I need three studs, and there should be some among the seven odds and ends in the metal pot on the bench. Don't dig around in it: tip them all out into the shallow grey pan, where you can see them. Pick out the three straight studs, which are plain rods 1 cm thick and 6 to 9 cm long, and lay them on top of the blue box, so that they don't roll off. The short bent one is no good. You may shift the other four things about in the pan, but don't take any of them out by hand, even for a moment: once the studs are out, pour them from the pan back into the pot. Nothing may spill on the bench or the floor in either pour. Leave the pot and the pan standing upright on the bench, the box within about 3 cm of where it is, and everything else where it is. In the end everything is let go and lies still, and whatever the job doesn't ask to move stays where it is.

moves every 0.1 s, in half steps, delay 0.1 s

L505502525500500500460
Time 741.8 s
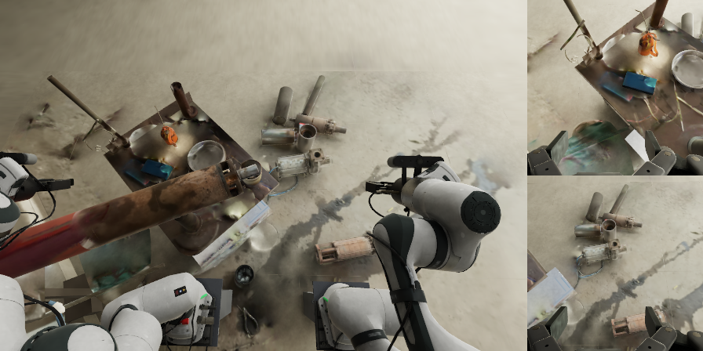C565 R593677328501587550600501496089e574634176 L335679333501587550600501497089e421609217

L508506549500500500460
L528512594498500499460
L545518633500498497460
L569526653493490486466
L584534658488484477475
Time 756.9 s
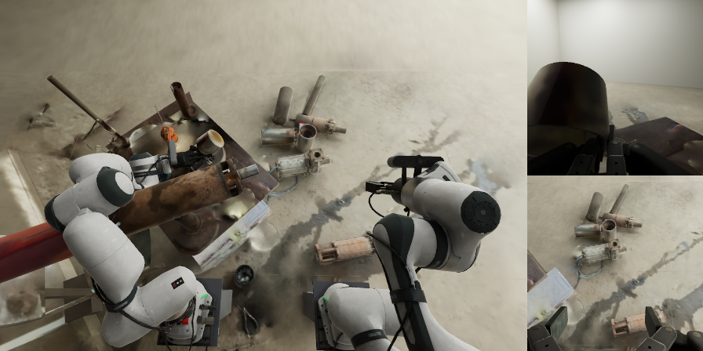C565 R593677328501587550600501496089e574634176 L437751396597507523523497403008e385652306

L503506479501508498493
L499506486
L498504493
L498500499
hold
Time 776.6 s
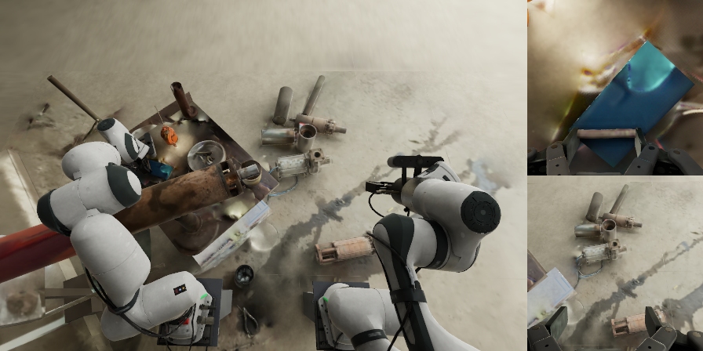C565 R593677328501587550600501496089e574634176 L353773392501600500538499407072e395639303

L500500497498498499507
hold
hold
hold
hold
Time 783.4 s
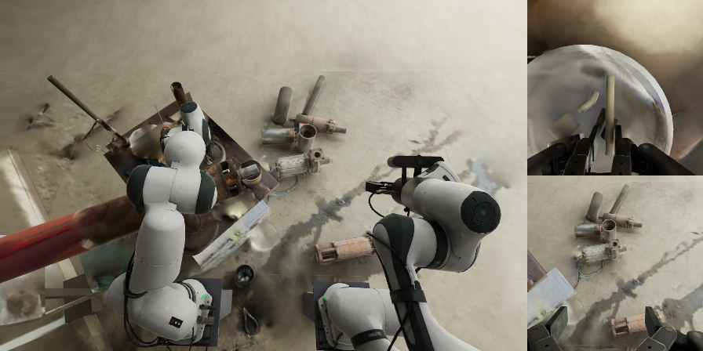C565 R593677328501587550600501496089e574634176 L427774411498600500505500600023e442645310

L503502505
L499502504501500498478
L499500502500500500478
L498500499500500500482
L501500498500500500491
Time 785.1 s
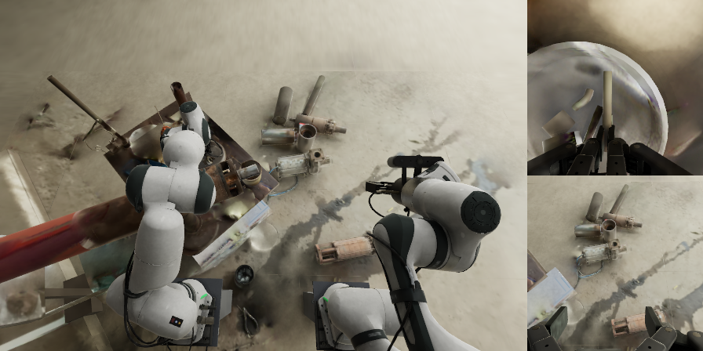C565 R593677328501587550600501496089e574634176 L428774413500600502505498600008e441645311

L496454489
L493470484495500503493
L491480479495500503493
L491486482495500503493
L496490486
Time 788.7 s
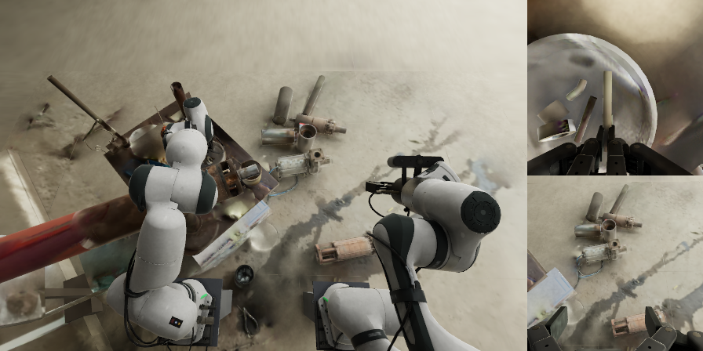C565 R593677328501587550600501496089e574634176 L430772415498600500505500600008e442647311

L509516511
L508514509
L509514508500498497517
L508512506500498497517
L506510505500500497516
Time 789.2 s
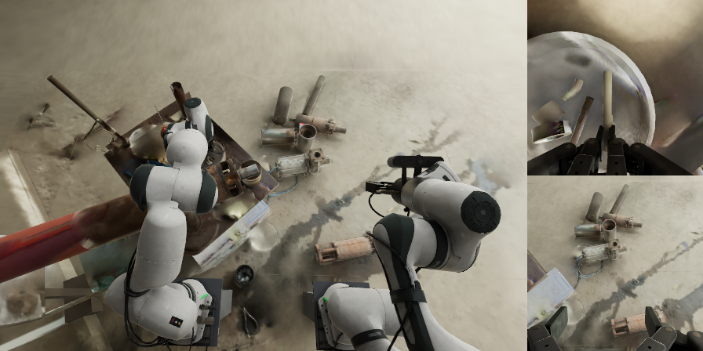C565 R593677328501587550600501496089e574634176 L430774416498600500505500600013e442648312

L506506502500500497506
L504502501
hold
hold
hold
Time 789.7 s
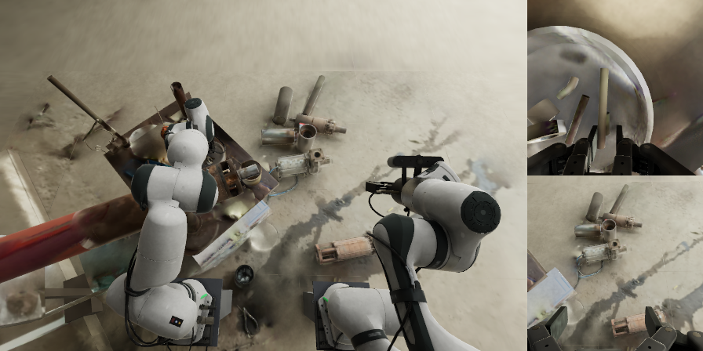C565 R593677328501587550600501496089e574634176 L431775417499600500504500600025e442649313

L500498497
L498498496
L498498496
L498498496
L501498496
L501498496
L501498496
L501498496
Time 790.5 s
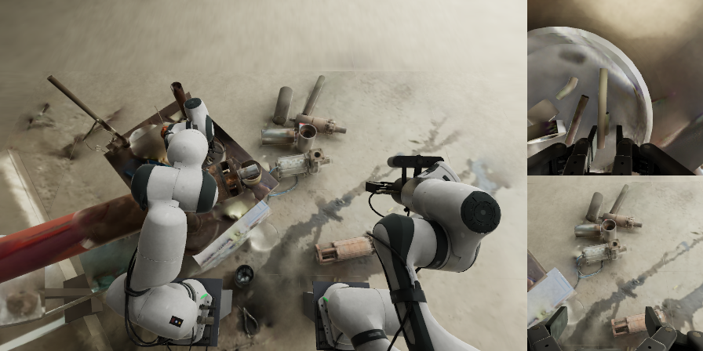C565 R593677328501587550600501496089e574634176 L431775417500600500505500600025e441649313

L501498496
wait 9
L483498499
L467498498500504500500
L447500497500508500500
L434500497500512500500
L433500496502516501500
L437500497502520501500
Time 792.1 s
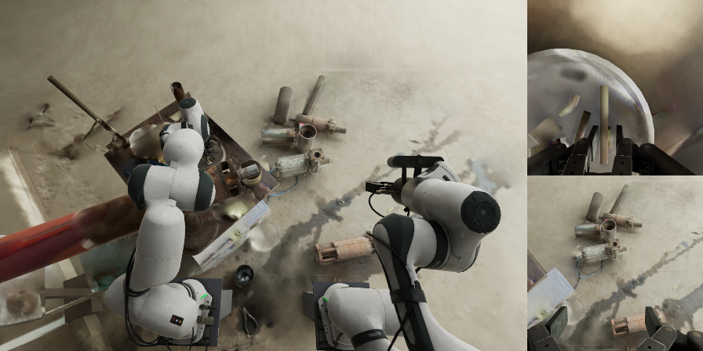C565 R593677328501587550600501496089e574634176 L425775416500600500509500600025e439649313

L451502495502522501500
L463506497502522501500
L477512499502516501500
L486516501502512501500
L495516503502506501500
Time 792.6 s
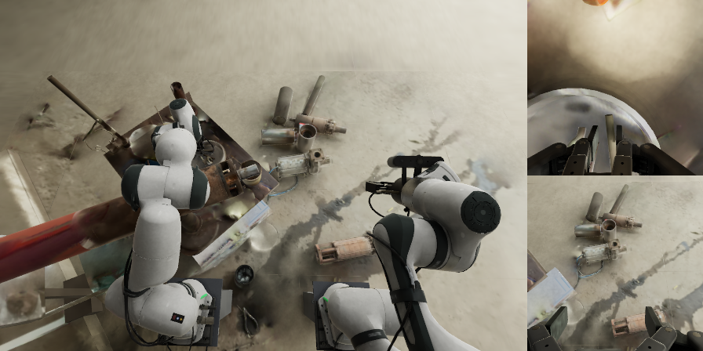C565 R593677328501587550600501496089e574634176 L417775415500600499521500598025e436649314

L495512506
L494510508503502503476
L494510508503502503476
L492510506503502503480
L492510506503502503489
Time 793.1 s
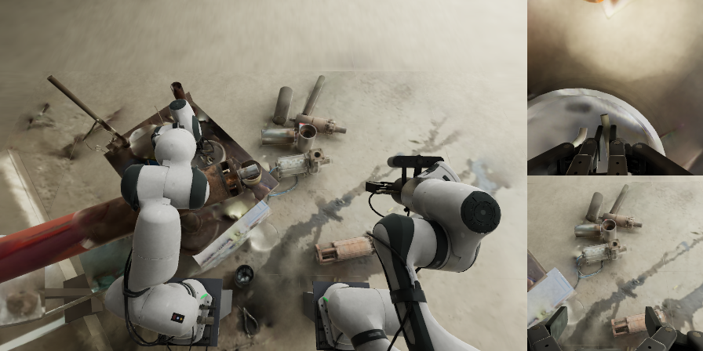C565 R593677328501587550600501496089e574634176 L417776415501600499522501598009e435649314

L491510508503502503494
L492508506502502504494
L495508503500502503494
L496508502
L496508502
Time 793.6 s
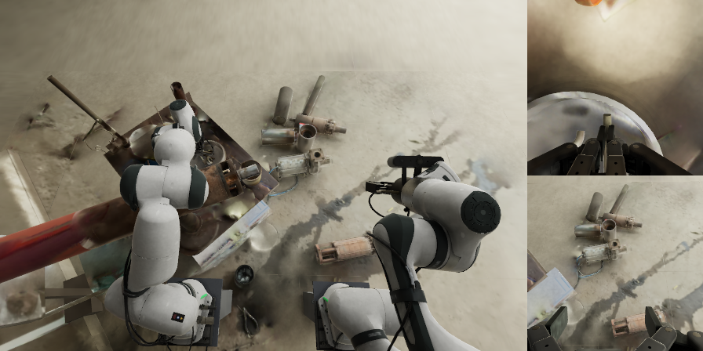C565 R593677328501587550600501496089e574634176 L417776416500600500523500597007e435649314

L497508500
L497508500
L497506500
L497506500
L497506500
L497506500
L497506500
L497506500
L497506500
L497506500
L497506500500498500514
L497506500500498500509
L497506500500498500508
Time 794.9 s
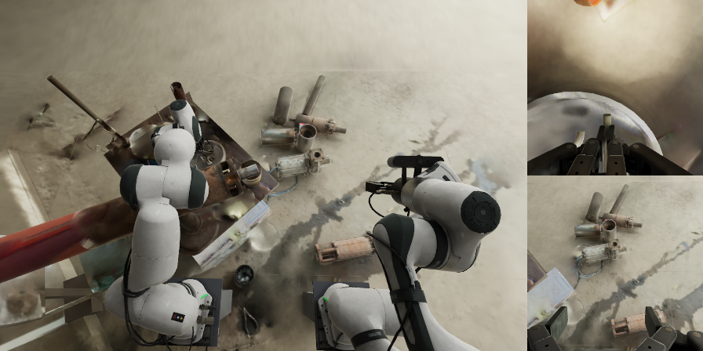C565 R593677328501587550600501496089e574634176 L417776416500600500523500597012e435649314

L499504502
hold
hold
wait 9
L500502503499500502485
L499502502499500502485
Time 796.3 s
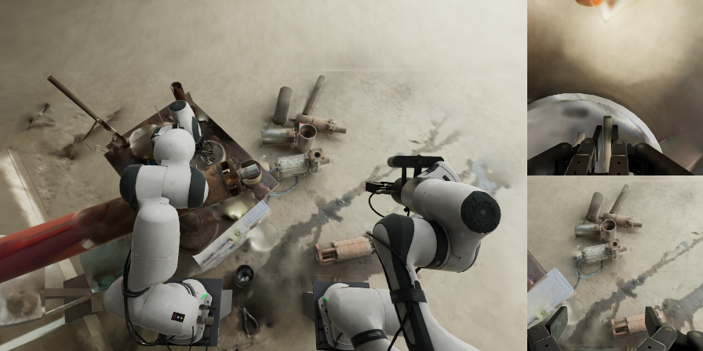C565 R593677328501587550600501496089e574634176 L416777416500600501523499597014e435649314

L500502500499500502489
L500502497499500502493
L498502496499500502494
L498502496499500502494
L498502496
L498502496
L498502496
L498502496
L498502496
L498502496
L498502496
L498502496
L498502496
L498502496
L498502496
L498502496
L498490496
L498480496
L498452496
L498424496
L467394483499512502494
L436370467498522499494
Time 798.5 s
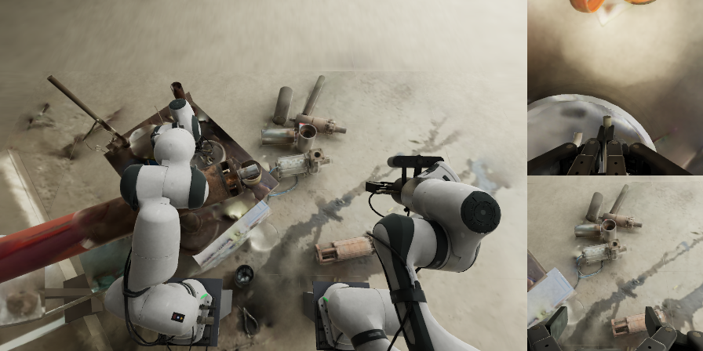C565 R593677328501587550600501496089e574634176 L416774417499600501523499597007e434648314

L390384444498546499494
L359408422498564496494
L341444407497578495494
L337468401497584495494
L353488407498588493494
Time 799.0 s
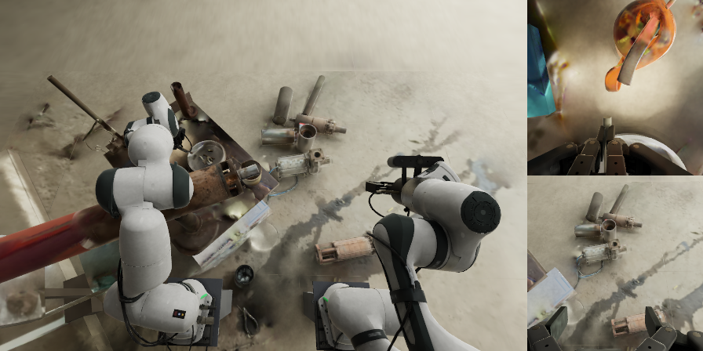C565 R593677328501587550600501496089e574634176 L391761411497600501552501586007e426639309

L366500417500588494494
L395508435502580494494
L418512446504572495494
L449514462504556495494
L466518472503544497494
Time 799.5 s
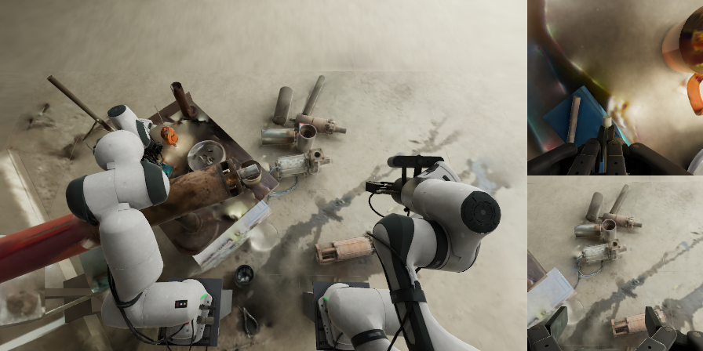C565 R593677328501587550600501496089e574634176 L364765398499600499585501553007e412638307

L486520483504528498494
L495524490504518498494
L502522494504512498494
L505516497504508498494
L506504500504506498494
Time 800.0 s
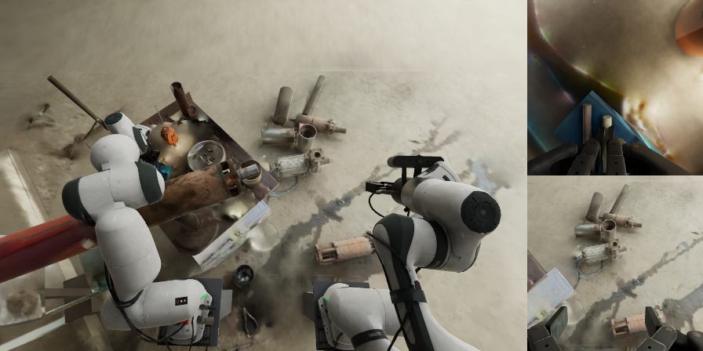C565 R593677328501587550600501496089e574634176 L360771395500600499591501541007e409639308

L506496500504506498494
L506496500504506498494
L506496500504506498494
L506496500504506498494
L505496497503506497494
L505496497503504497514
L505496497503502497514
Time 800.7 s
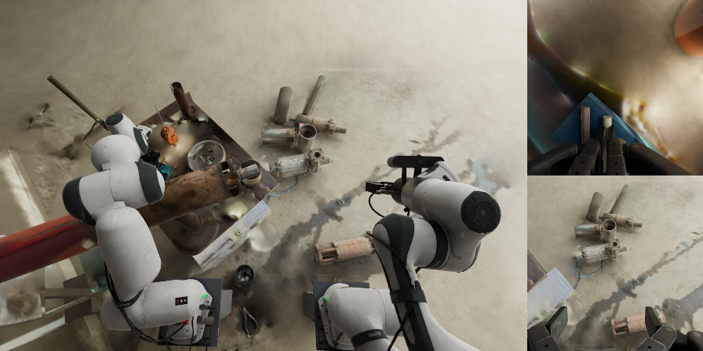C565 R593677328501587550600501496089e574634176 L360772395499600500592501540007e408640308

L505496497503502497513
L508496494
L510496495
L510496495
L508496494
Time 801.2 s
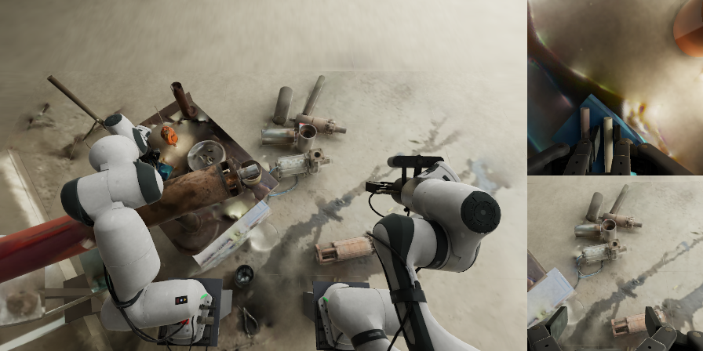C565 R593677328501587550600501496089e574634176 L359772395500600501592500539021e408640308

L507496495
L504494495
L501496496
L500496497
L498496499
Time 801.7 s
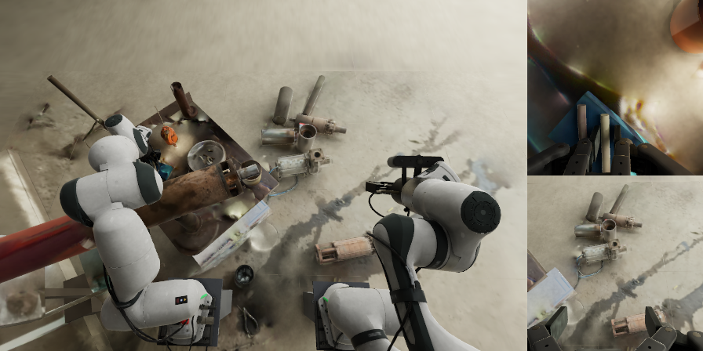C565 R593677328501587550600501496089e574634176 L360772395501600501592499539021e408639308

L500496500
L499496502
L499496502
L499496502
L499496502
L499496502
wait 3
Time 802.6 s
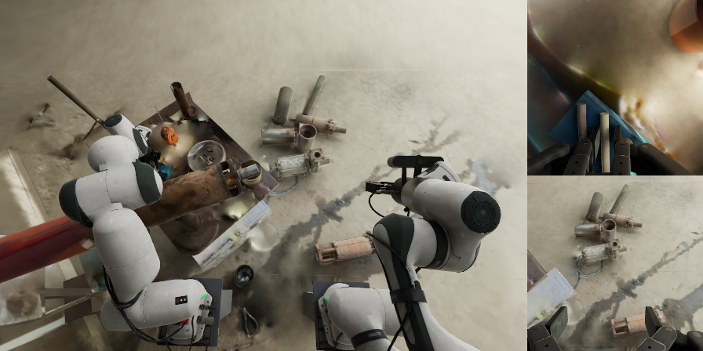C565 R593677328501587550600501496089e574634176 L361771395501600501592499539021e408638307

hold
L498488499
L500476500
L519454503
L537438505499502502500
L582436512499518502540
L619442514497530503540
L647460515495542503540
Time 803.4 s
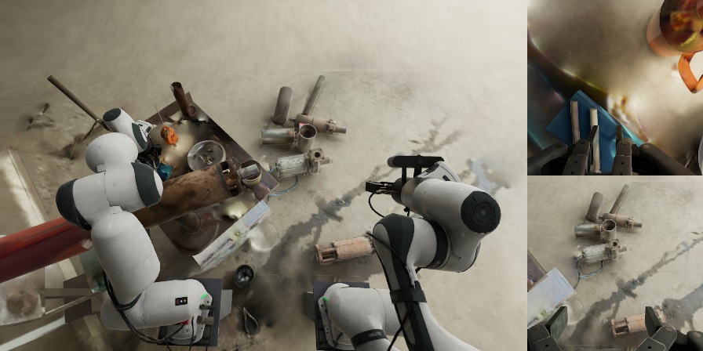C565 R593677328501587550600501496089e574634176 L367763398502600503594497535029e411635305

L662474517495550503540
L663490518496552505538
L658500518496554505530
L652510519498556506521
L648516523498558506512
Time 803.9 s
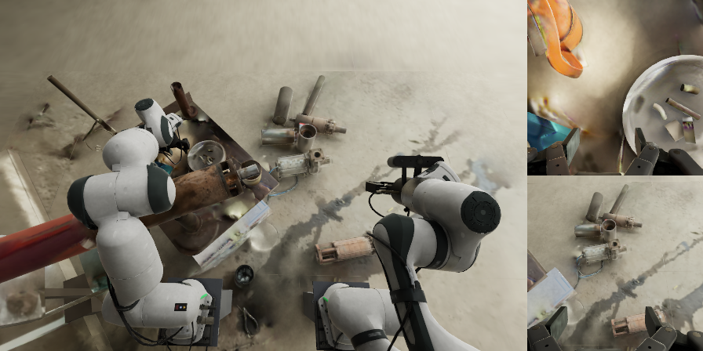C565 R593677328501587550600501496089e574634176 L399759403503600501600497505073e420631302

L630522524499556507500
L614530526500554506500
L585538527500548506500
L559546532502542507500
L531554532502530507500
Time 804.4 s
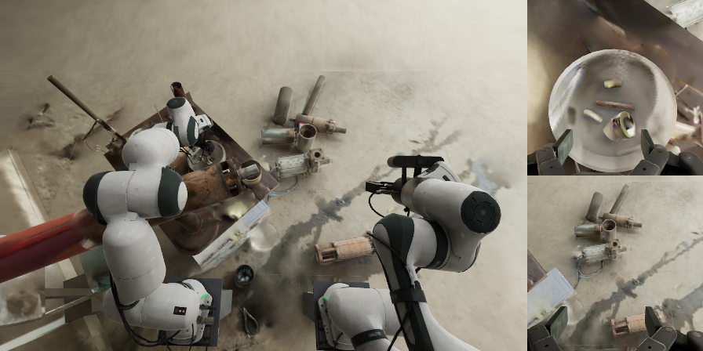C565 R593677328501587550600501496089e574634176 L425761404504600499596496471081e427632303

L514558530503518505500
L501546527503510505500
L496534526503506505500
L495520525503504505500
L496514526503502505500
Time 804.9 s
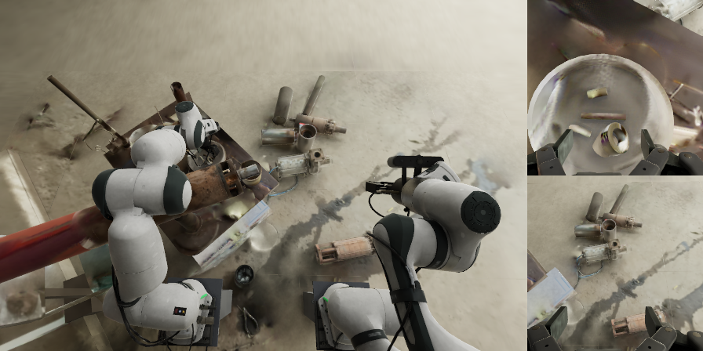C565 R593677328501587550600501496089e574634176 L428767405503600499593497463081e428635306

L495512525503502505500
L496512523
L497514519
L500512513
L501508508
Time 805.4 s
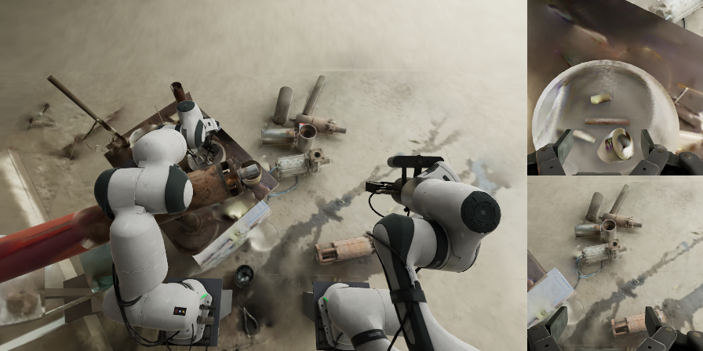C565 R593677328501587550600501496089e574634176 L428768407501600500592499461081e428636307

L500502503
hold
L498496499
L500496497
L498496496
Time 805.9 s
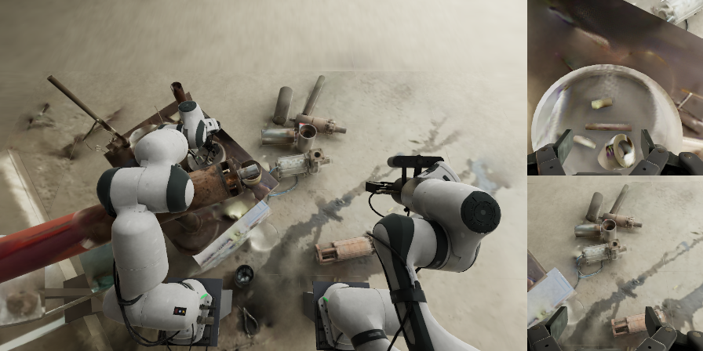C565 R593677328501587550600501496089e574634176 L428769408500600500592500462081e429638308

L498498496
L501498496
L501498496
L501498496
L501498496
L501498496
L498498496
L498498496
L498498496
L501498496
L501498496
L500510494
L500524494
L498532496
L499538502
L500540506
L501542508
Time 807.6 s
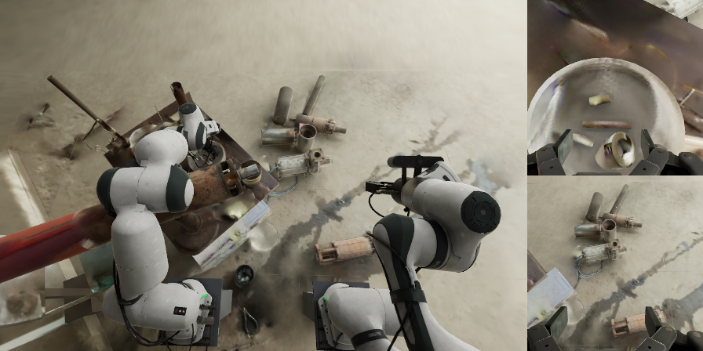C565 R593677328501587550600501496089e574634176 L427772406500600500592499462081e428638308

L499538510
L498532512
L500526513
L500520513
L501518514
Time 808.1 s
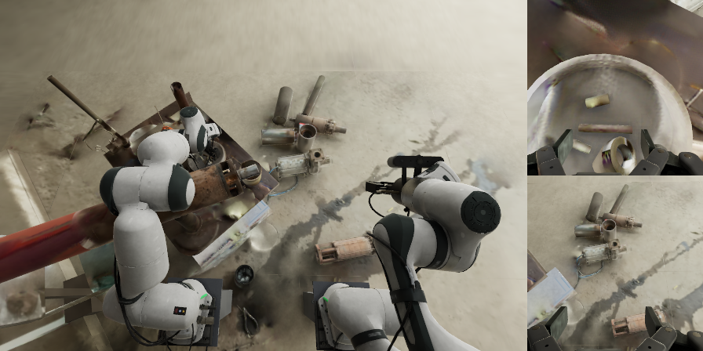C565 R593677328501587550600501496089e574634176 L427776406500600499592500462081e428640310

L501516514
L501514514
L501514514
L501514514
L500514513
L501510511501502498460
